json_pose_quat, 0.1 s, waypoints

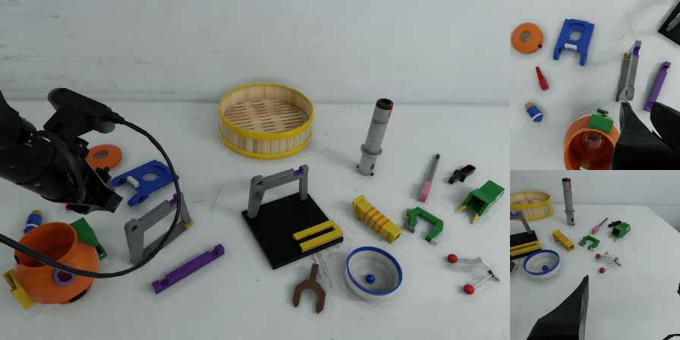R 172 -321 139, 93 -11 -35, -9 -99 5, 100. L 346 216 165, 43 -18 -89, -48 -87 -5, 27. Camera 14 19 515, 74 -1 -67, 0 -100 1
{"right": {"position": [0.172, -0.321, 0.139], "rotation": [0.048, 0.822, -0.024, 0.566], "gripper": 0.100}, "left": {"position": [0.346, 0.216, 0.165], "rotation": [0.034, 0.939, -0.248, 0.237], "gripper": 0.027}}

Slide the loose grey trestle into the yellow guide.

{"left": {"position": [0.366, 0.196, 0.145], "rotation": [0.044, 0.934, -0.282, 0.212], "gripper": 0.025}}
